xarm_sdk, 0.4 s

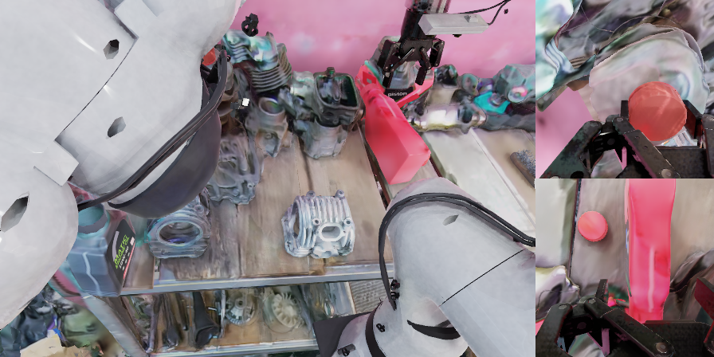R 518 -519 175, -25 2 -97, -9 100 5, 87. L 580 -61 235, 0 0 -100, -89 46 0, 56. Camera -107 -6 698, 59 -21 -78, -21 -97 10
right.set_servo_cartesian([518.3, -518.7, 175.0, 177.2, -14.5, -174.3])
right.set_gripper_position(845)
left.set_servo_cartesian([580.2, -60.9, 234.8, 179.7, 0.0, -117.2])
left.set_gripper_position(543)

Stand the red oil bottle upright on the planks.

right.set_servo_cartesian([527.3, -508.1, 168.5, 178.8, -14.2, -175.5])
right.set_gripper_position(850)
left.set_servo_cartesian([580.1, -61.0, 234.8, 179.7, 0.0, -117.2])
left.set_gripper_position(153)
